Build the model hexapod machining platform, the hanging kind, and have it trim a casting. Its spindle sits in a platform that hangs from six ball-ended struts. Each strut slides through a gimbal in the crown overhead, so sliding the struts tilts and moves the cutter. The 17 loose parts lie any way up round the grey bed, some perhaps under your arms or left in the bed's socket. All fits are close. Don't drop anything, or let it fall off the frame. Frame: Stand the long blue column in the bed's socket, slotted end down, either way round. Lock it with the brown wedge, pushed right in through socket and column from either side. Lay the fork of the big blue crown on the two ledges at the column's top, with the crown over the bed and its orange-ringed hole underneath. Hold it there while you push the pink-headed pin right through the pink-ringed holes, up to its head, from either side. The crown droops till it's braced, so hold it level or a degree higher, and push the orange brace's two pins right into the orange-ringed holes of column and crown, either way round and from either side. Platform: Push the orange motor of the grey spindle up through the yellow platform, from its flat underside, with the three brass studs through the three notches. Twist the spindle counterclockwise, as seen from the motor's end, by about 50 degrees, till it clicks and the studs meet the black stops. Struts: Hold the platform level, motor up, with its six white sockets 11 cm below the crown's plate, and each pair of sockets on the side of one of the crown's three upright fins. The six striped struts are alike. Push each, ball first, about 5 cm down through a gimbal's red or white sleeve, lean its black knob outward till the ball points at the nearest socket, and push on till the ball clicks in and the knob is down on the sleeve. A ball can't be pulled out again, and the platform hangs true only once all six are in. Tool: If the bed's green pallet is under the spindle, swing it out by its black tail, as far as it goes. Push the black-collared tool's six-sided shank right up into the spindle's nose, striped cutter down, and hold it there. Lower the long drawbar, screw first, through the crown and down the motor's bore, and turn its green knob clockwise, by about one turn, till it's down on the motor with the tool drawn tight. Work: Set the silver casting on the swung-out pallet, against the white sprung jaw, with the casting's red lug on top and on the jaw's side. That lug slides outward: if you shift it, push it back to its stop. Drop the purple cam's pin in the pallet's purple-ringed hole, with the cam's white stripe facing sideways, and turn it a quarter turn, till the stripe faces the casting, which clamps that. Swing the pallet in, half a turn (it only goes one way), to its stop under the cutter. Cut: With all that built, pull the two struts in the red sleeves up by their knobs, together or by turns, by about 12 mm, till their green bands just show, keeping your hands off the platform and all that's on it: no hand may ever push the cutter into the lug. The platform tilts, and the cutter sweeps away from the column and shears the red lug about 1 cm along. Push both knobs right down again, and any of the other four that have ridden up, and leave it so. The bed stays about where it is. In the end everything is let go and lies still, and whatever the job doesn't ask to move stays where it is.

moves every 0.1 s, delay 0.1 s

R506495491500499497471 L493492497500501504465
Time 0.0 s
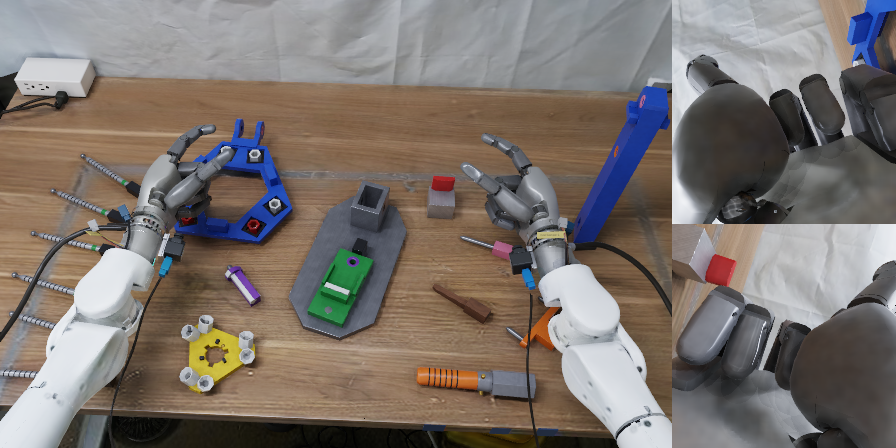C554 R552672407413487547459467415095e591656262 L456672412588488546462539584095e414655268

R512491482500499493471 L486484493500501508465
R524484468500499487490 L472470488500502513487
R528480457499498484500 L467463483500503517500
R536476448499497480500 L457462479501503523500
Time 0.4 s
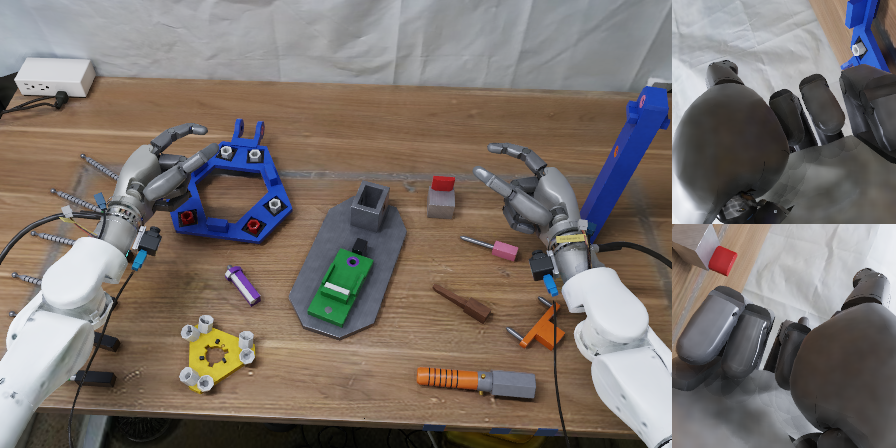C554 R559665396411500545456473414065e603649251 L446663408590504543458533585058e402647263

R540475444499496477500 L453466475501504526500
R549478451498495474500 L450473474500505527500
R554481458498495472500 L449477474499505527500
R561485469498495470500 L448481474499504527500
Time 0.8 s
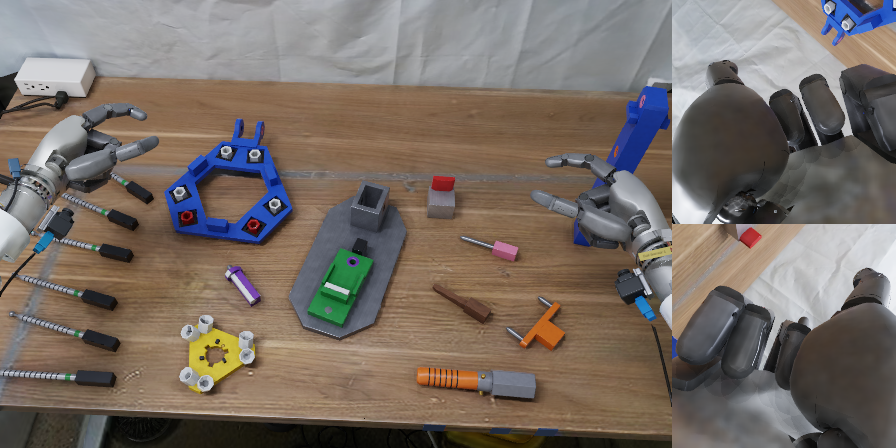C554 R574656380412525541455485412065e620633237 L429653400587532538455518587058e386631256

R563489477498495470500 L449481474500504528500
R567490485498496470500 L450481474500504528500
R569489488499497471500 L448481475499504527500e495484477
R559488492499497476500 L453482479499502522500e499499481
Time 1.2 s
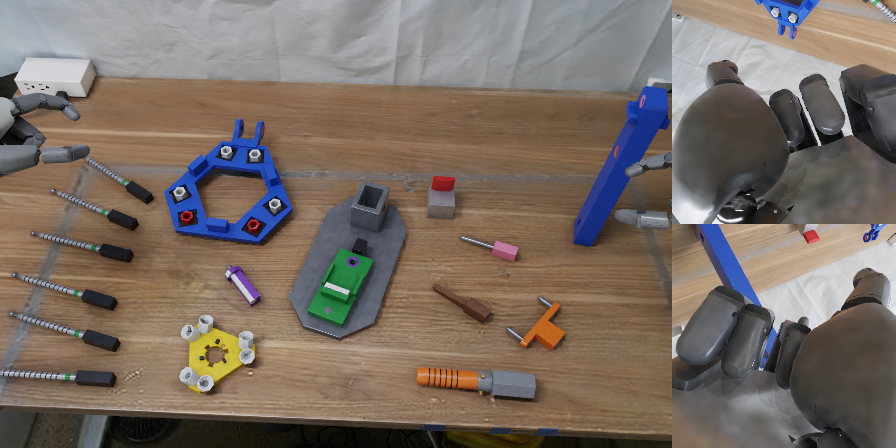C554 R598651371428561533459501409065e627616229 L410646390570564532458500591058e378612248

R549490494499498481500 L458479485501501516500
R536492496500498485500 L472483489501502512500
R528493497500498489500 L478488491501501510500
R517496498500499493500 L486494493501500507500
